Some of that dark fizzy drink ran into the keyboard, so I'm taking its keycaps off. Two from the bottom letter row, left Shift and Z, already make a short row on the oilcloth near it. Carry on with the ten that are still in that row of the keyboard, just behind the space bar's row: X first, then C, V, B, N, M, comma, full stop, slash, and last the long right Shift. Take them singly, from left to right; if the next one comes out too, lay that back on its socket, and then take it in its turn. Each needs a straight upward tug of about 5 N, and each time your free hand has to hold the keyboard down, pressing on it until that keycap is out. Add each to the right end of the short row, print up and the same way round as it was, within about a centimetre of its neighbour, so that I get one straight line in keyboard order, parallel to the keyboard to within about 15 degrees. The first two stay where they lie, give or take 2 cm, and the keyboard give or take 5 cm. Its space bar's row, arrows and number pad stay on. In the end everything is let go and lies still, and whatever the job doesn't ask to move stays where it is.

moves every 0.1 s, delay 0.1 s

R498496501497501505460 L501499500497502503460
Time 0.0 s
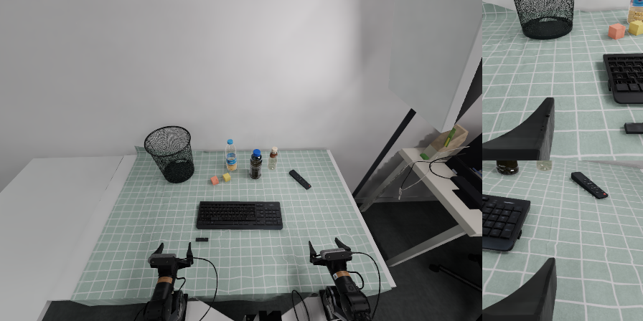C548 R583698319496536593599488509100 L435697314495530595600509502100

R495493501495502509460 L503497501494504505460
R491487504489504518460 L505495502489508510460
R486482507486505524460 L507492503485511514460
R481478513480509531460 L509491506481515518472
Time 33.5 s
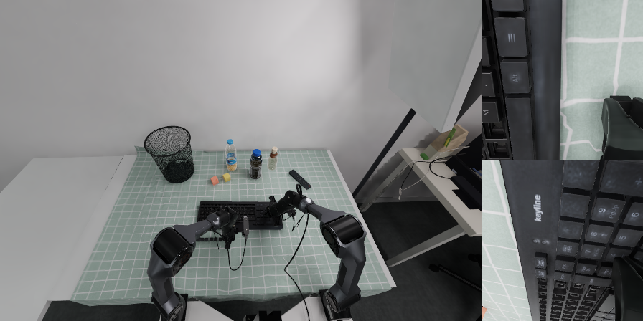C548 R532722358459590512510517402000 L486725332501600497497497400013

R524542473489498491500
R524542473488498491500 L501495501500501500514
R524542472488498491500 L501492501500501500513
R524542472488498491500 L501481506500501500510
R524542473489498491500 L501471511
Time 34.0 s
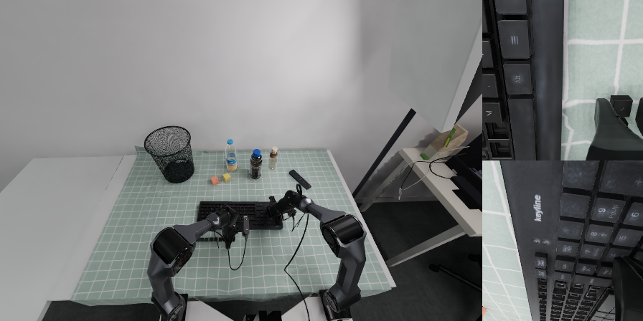C548 R532722358459590512510517402000 L487725332501600498497498400025

R524542473489498491500 L501470524
R524542473488498491500 L501474536
R524543472488498491500 L500484545
R524542472488498491500 L498493547498499501500
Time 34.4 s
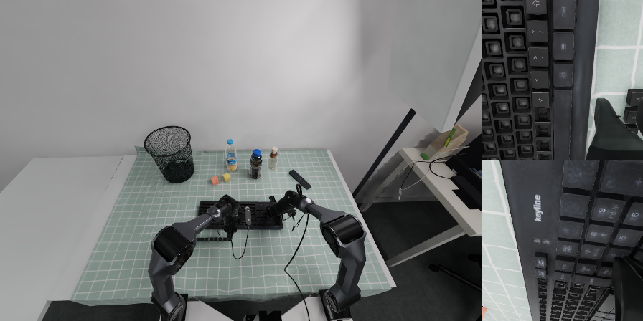C548 R532722358459590512510517402000 L489716341502600499496499400025

R524542473489498491500 L498502539
R524542473488498491500 L497508531
R524542472488498491500 L497512517
R524542472488498491500 L497513508
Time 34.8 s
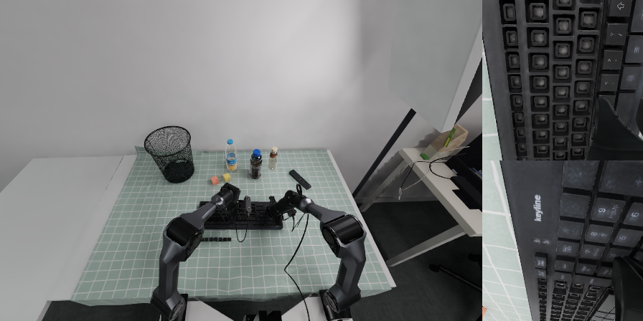C548 R532722358459590512510517402000 L489719355501600498497498400025

R524542473489498491500 L497509503
R524542473489498491500 L497506503
R524542473488498491500 L497503502
R524542472488498491500 L497502501
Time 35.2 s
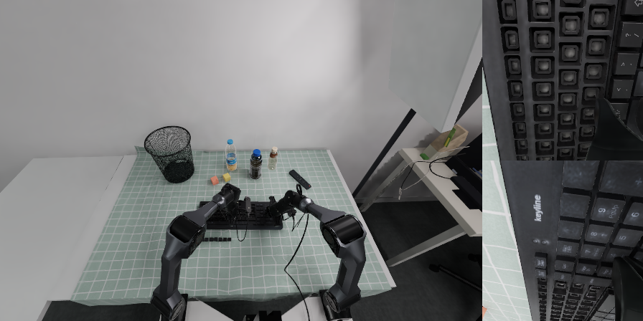C548 R532722358459590512510517402000 L489721355501600497497497400025

R524542472488498491500 L497502501
R524542473489498491500 L496501501
R524542473489498491500 L496501501
R524542473488498491500 L497501500
R524542472488498491500
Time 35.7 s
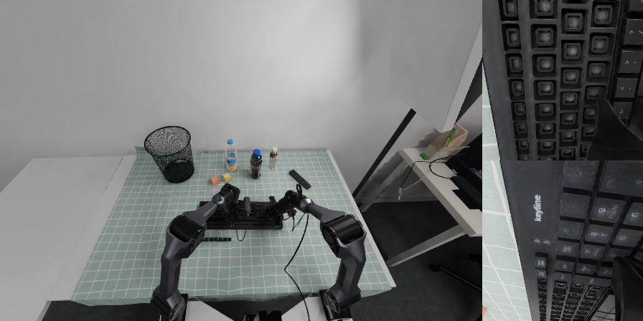C548 R532722358459590512510517402000 L488722355500600497497497400025

R524542472488498491500
R524542473489498491500
R524542473489498491500
R524542473488498491500 L501499500500500500476
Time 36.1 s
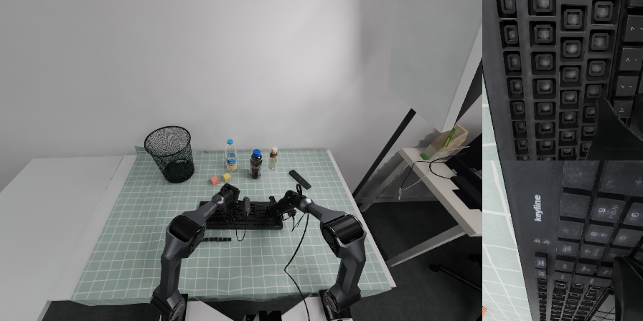C548 R532722358459590512510517402000 L488722355500600497497497400025

R524542472488498491500 L501499500500500500476
R524543472488498491500 L501499500500500500488
R524542473489498491500 L501499500500500500488
R524542473489498491500 L501499500500500500488
R524542472488498491500 L500496500
R524542472488498491500 L501492500
R524542472488498491500 L501486497
R524542472488498491500 L502479494
R524542473488498491500 L504479475
R524542473489498491500 L506479456
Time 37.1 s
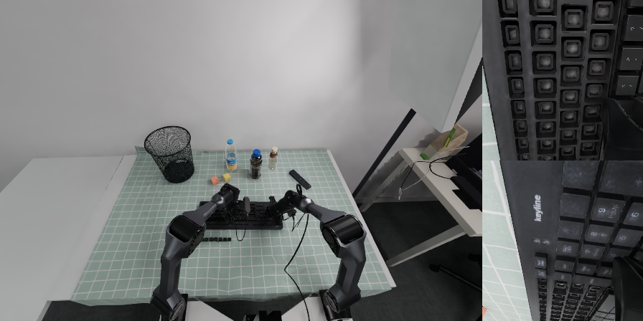C548 R532722358459590512510517402000 L488719354501600497497498400013

R524542473489498491500 L508491442
R524542473489498491500 L509505440
R524542472488498491500 L508516457501500499490
R524542472488498491500 L506521473
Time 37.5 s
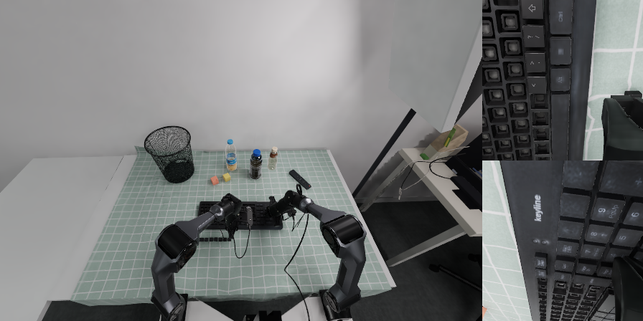C548 R532722358459590512510517402000 L490718337499600496496496400013

R524542472488498491500 L504520489
R524542472488498491500 L503517496
R524542473488498491500 L503512499
R524542473489498491500 L502510498
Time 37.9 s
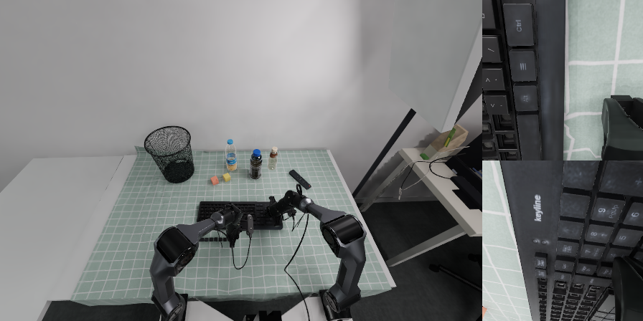C548 R532722358459590512510517402000 L491724333501600498496498400013

R524542473489498491500 L501507498
R524542473489498491500 L501504498
R524542472488498491500 L501503498
R524543472488498491500 L501503498
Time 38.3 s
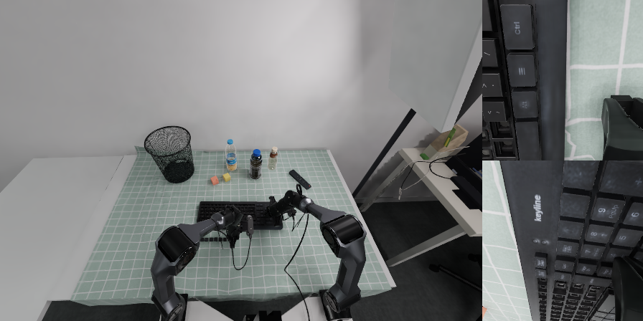C548 R532722358459590512510517402000 L491725333501600498496498400013

R524542472488498491500 L501503498
R524542472488498491500 L501502498
R524542472488498491500
R524542473488498491500
R524542473489498491500
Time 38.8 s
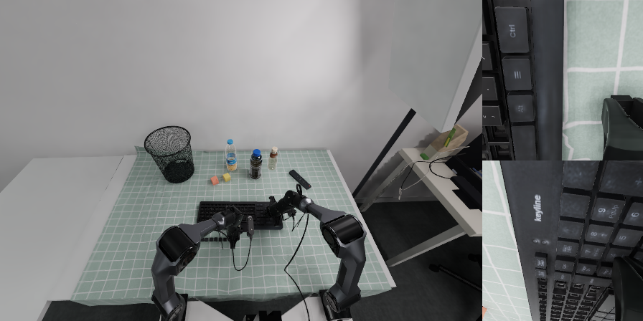C548 R532722358459590512510517402000 L492725332501600497496498400013

R524542473489498491500
R524542473489498491500 L500496500500500500514
R524542472488498491500 L499492500500500501513
R524543472488498491500 L500481505500500501510
R524543472488498491500 L501471511
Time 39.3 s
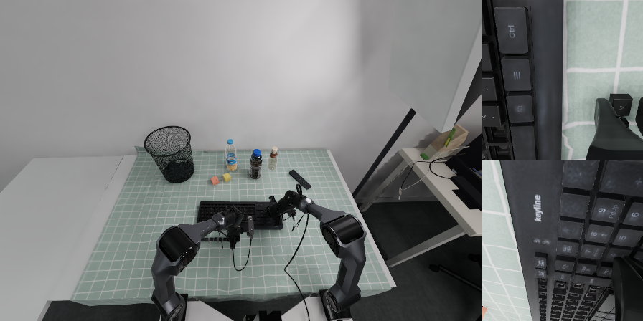C548 R532722358459590512510517402000 L492725332501600497497497400025

R524542472488498491500 L502469526
R524542472488498491500 L501472538
R524542472488498491500 L499481547
R524542473488498491500 L498490549
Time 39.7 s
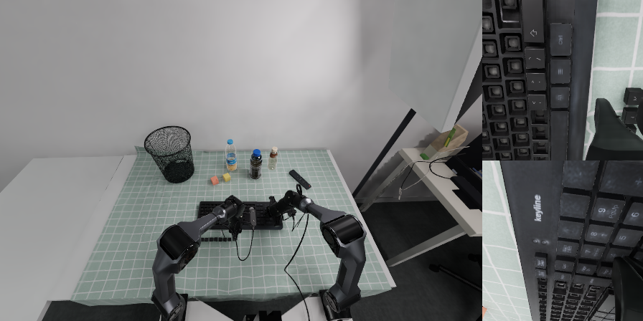C548 R532722358459590512510517402000 L494717343502600499497499400025

R524542473489498491500 L498500541
R524542473489498491500 L497506534
R524542473489498491500 L497510520
R524543472488498491500 L496511510
